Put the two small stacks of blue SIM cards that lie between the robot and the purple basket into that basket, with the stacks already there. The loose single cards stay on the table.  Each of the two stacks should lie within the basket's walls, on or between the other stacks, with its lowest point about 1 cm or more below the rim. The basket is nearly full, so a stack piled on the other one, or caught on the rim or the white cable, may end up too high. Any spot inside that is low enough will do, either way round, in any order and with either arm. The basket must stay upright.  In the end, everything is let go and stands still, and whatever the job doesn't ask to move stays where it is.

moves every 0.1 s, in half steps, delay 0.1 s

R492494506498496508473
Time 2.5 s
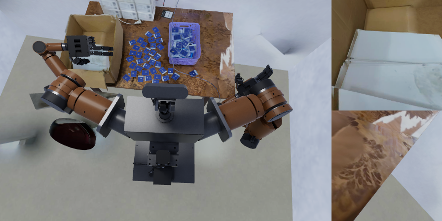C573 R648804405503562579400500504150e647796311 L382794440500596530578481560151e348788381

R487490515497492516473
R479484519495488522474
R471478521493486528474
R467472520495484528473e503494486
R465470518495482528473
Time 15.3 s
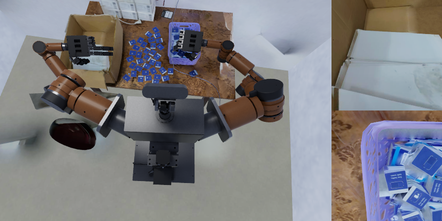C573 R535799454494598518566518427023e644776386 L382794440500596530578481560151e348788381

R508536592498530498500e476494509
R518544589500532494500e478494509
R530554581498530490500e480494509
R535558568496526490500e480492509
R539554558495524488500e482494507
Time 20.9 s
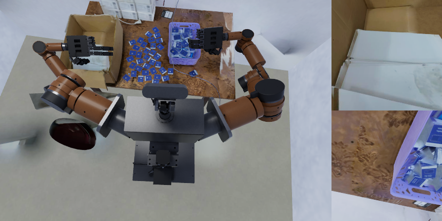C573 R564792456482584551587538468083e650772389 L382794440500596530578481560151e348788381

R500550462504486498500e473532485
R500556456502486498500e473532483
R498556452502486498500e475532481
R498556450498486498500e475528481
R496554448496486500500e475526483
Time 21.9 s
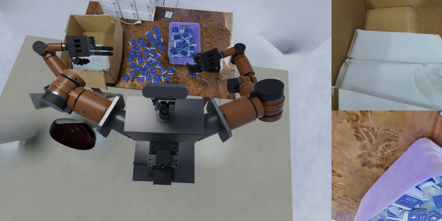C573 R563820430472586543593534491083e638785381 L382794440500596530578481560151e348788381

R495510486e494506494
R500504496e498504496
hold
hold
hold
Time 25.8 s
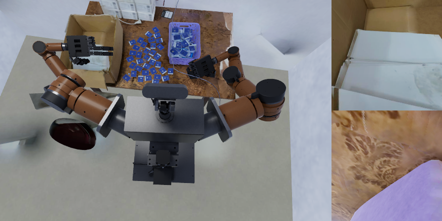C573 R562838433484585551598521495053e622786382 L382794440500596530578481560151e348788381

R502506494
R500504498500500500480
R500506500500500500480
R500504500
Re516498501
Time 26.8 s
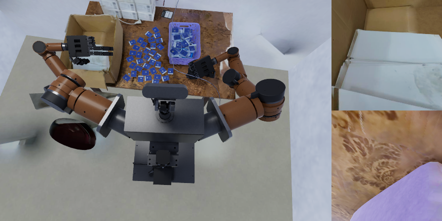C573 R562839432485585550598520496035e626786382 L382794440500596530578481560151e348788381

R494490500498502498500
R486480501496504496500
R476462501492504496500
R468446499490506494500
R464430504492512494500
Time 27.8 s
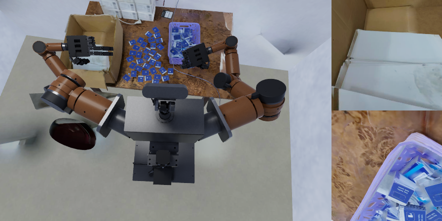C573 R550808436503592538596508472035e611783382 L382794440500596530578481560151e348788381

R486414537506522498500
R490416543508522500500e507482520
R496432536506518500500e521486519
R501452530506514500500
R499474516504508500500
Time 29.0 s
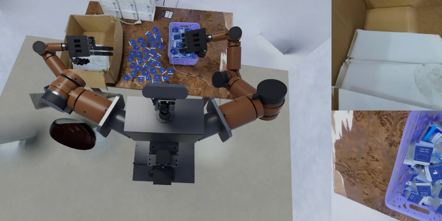C573 R547792452516591539585508448035e608778386 L382794440500596530578481560151e348788381

R486604589492532490500e480498497
R483610573495528486500e480498497
R482596549499520486500e482498495
R487560523500510492500e488498497
R494522504e496498500
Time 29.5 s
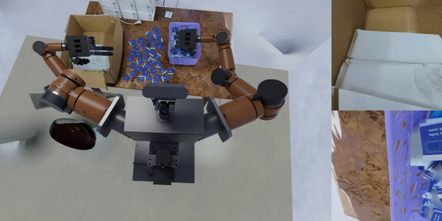C573 R543817470533589531571498430035e604777386 L382794440500596530578481560151e348788381

hold
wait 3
R500502500
R500504500
R500504500
R500506500e524502505
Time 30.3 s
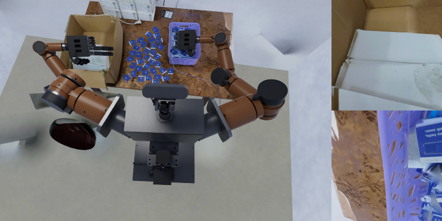C573 R543818470533589531571498430035e604777386 L382794440500596530578481560151e348788381

R500506500e528504507
R504510500
R502506500
R502504500
R500504500e520500505
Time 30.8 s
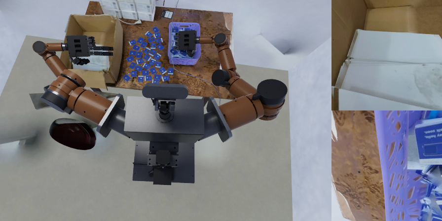C573 R543819470533589531571498430035e608778386 L382794440500596530578481560151e348788381

R500506500e526500507
R504510500
R502506500
R500500500
R500500500
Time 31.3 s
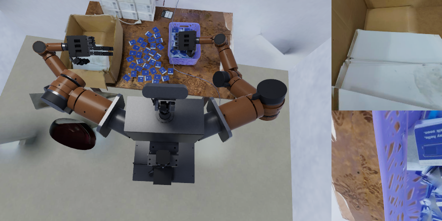C573 R543820470533589531571498430035e611778387 L382794440500596530578481560151e348788381

hold
hold
R500496500500500500524
R500492500500500500524
R500488500500500500522
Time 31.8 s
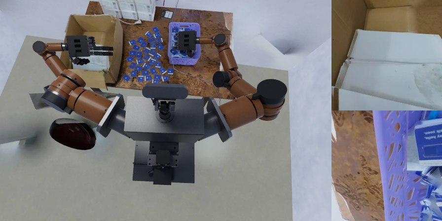C573 R543819470533589531571498429058e611778387 L382794440500596530578481560151e348788381

R500484500500500500515
R500470500e514492509
R500458500e517488513
R508442502
R510420500
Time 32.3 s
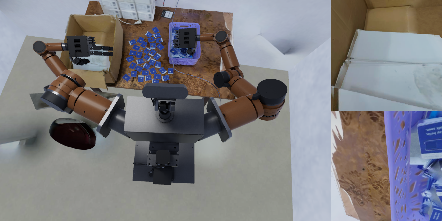C573 R543809469533590530571498430074e613776389 L382794440500596530578481560151e348788381

R530422493
R545430488
R553438485
R559438485e549494514
R549450486e549492512
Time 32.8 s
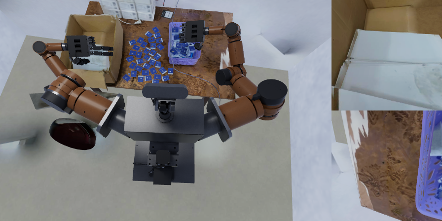C573 R555789465532590530571498430073e618773392 L382794440500596530578481560151e348788381

R544466492
R522482495
R504496500
hold
hold
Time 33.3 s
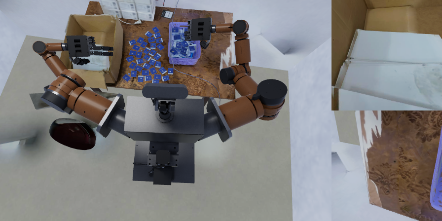C573 R560785464533589531571498429073e623772394 L382794440500596530578481560151e348788381

hold
hold
hold
hold
hold
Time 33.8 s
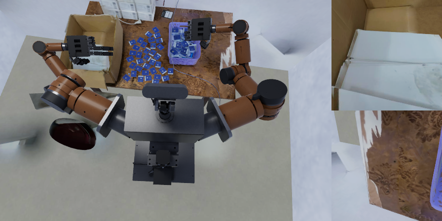C573 R560785464533589531571498429073e623772394 L382794440500596530578481560151e348788381

hold
hold
hold
hold
hold
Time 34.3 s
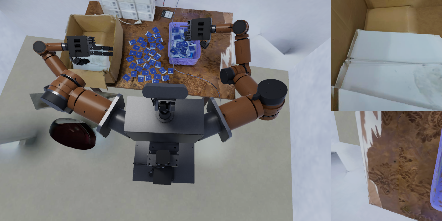C573 R560785464533589531571498429073e623772394 L382794440500596530578481560151e348788381

done
